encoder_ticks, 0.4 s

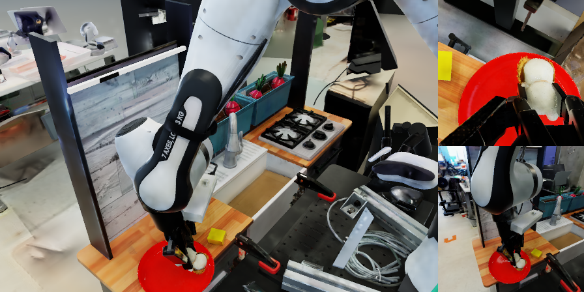R joints 20 46 3 -114 -2 142 -6, 453 194 77, -29 -10 -95, -49 87 6, 33. Camera 44 567 752, 54 -63 -56, -76 -65 0
2276,2569,2077,747,2029,3667,1978,33

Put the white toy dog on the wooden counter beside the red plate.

2253,2576,2044,752,1936,3733,1850,0
